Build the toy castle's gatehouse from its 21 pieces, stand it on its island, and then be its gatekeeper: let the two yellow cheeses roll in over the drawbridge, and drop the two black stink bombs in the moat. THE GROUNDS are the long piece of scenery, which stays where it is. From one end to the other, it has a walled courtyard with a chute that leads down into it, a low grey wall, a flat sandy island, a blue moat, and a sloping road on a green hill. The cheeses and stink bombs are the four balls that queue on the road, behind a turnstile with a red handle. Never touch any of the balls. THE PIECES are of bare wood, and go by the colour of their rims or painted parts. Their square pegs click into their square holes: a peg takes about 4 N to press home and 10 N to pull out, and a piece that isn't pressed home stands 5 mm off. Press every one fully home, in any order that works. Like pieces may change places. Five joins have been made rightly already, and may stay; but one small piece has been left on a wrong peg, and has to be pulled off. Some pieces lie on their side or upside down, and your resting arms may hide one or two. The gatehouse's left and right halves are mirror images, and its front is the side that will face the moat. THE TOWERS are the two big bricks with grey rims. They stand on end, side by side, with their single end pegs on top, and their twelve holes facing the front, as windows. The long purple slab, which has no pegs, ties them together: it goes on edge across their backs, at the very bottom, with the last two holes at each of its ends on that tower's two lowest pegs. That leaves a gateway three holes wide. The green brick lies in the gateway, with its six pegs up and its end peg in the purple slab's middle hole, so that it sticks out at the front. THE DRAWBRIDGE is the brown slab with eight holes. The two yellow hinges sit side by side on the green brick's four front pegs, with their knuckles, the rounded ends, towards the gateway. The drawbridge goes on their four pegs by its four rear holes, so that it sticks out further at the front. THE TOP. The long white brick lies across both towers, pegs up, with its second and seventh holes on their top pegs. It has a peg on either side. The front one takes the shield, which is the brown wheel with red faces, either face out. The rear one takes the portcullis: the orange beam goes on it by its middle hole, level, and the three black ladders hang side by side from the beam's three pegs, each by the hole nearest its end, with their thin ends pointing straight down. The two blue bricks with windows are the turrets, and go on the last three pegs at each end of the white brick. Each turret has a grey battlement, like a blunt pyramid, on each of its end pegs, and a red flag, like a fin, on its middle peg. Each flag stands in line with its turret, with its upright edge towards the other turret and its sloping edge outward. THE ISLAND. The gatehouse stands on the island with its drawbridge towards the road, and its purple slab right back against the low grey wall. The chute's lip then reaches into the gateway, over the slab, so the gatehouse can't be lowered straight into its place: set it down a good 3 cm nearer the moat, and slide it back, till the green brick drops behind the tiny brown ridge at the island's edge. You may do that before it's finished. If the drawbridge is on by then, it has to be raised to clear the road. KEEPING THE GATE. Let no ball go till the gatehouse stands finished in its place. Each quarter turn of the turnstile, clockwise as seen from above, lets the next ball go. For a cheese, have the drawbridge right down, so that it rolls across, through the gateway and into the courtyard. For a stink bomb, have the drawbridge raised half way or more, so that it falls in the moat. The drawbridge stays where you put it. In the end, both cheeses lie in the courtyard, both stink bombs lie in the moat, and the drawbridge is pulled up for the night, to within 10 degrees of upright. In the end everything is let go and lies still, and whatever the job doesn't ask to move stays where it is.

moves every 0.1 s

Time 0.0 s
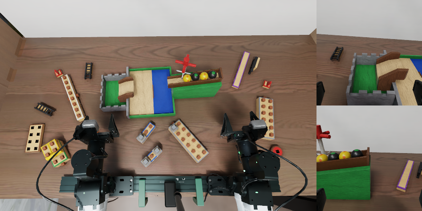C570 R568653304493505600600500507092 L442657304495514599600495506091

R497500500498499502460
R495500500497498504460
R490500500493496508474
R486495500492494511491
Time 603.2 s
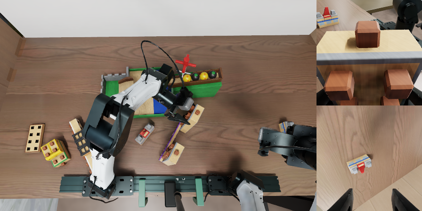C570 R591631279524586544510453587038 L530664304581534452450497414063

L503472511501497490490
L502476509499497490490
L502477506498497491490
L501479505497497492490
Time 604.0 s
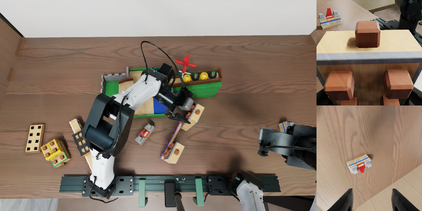C570 R591631279524586544510453587038 L531665305581534453450500414063

L501476505496498492490
L501476505497498492490
L501475505497497491490
L501476505497497491490
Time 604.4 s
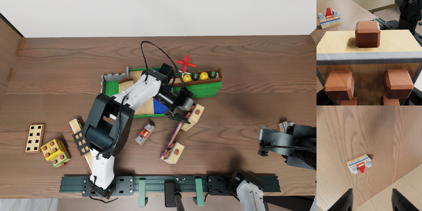C570 R591631279524586544510453587038 L531665305581534453450501414063

L501476504496498492490
L500474503495498493490
L500474504495498492490
L501474506497498491490
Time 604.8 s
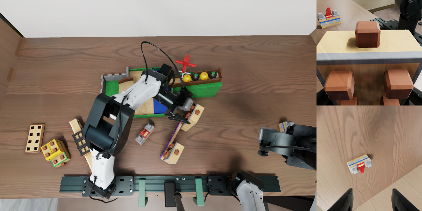C570 R591631279524586544510453587038 L530665305581534453450500414063

L502474506497498491490
L502474506497497491490
L502474506497497491490
L501474505496497492490
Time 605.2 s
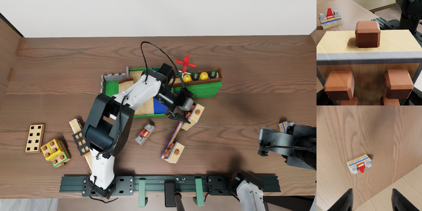C570 R591631279524586544510453587038 L531666305582534453450502414063

L500474503495498492490
L500474503495498492490
L500474504495498492490
L501474505496498492490
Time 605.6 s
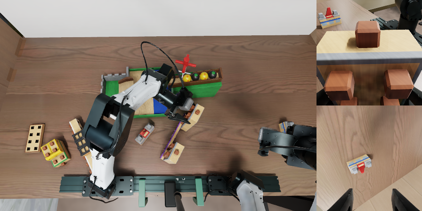C570 R591631279524586544510453587038 L530665305581534453450500414063

L501474505497498492490
L502474506497498491490
L502474506497498491490
L502474506497497491490
L502474506497498491490
L502481505497498492490
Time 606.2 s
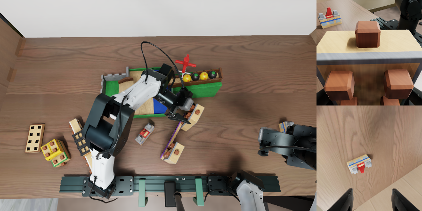C570 R591631279524586544510453587038 L530665305581534453450500413063

L502487505497498492490
L502488505497498492490
L501491503495498492490
L500492502495498493490
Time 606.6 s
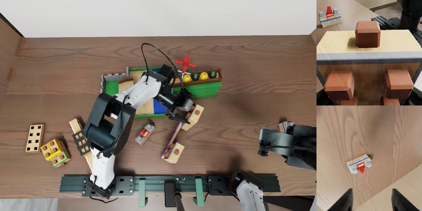C570 R591631279524586544510453587038 L531668305582534453450501413063

L501491502495498493490
L501489502496499493490
L500492502496499493490
L500495503497499493490
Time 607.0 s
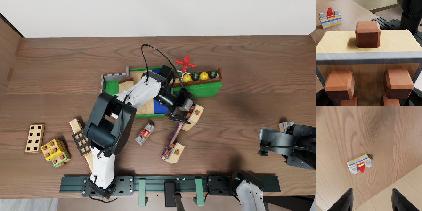C570 R591631279524586544510453587038 L531668305582532453450501413063

L500496503497499494490
L500498502497499495490
L500500502498499495490
L499500502498499496490
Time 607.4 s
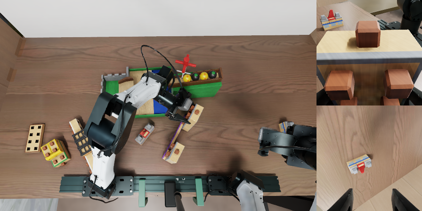C570 R591631279524586544510453587038 L531668306583530453451501413063

L499500503498499497490
L499500503498499497490
L499500503498499497490
L499500503499499497490
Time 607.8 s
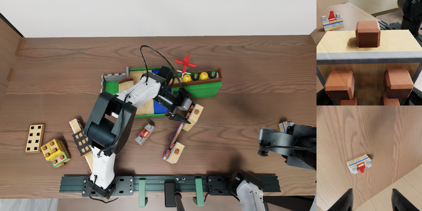C570 R591631279524586544510453587038 L531668306584529454451501413063

L499500502
L498500502
L498500502
L498500502
L500499501500500499490
L501497500500500500490
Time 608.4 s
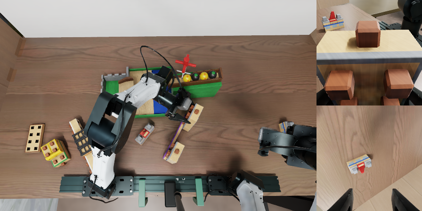C570 R591631279524586544510453587038 L531668306584528454451501413063

L501497500500500500527
L501497500500500500527
L501497500500500500517
L501497500
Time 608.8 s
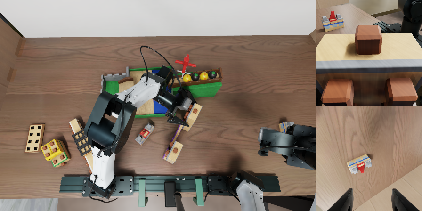C570 R591631279524586544510453587038 L531668306584528454452500413089

L501497500
L501497500
L501497500
L501497500
L501497500
L500497500
L500497501
L500497501
L500497501
L500497501
L501497501
L501497501
L500497501
L500497501
L500497501
L500497501
L500497501
L500497501
L500497501
L500497501
L501497501
L500497501
L500497501
L500498501
L500498501
L500497501
L501497501
R505500502500503500500 L497496503
R510499504500505500500 L493495505
R520499506500509500500 L487493511503500498500
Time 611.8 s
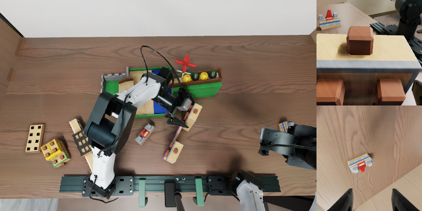C570 R592631279525587543513453587038 L530667304583528452451495413089

R528498509500512500500 L483491517506500497500
R536497508500515500500 L475492525507500496500
R541497507500516499500 L470492527508500496500
R538497504501515499500 L467497531509498498500
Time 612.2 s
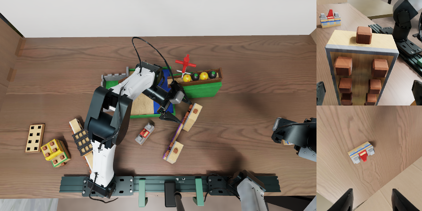C570 R604632282531587538527454584038 L522664309583527452452490413089

R533498502501512499500 L465501533509495502500
R526497500501510499500 L468503530506494504500
R521496500501508499500 L466504526502493508500
R519496500501507499500 L462506523499491511500
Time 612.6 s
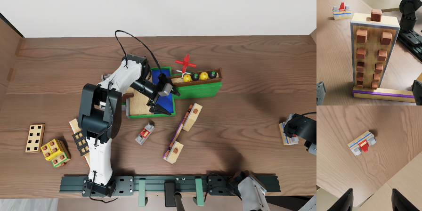C570 R612632282535588533537455581038 L512664317585533459459491409089

R517497501501506499500 L464506520498491511500
R512497501501504499500 L461504519495489513500
R507496501 L459501516495488513500
R505495501 L462499514496489512500
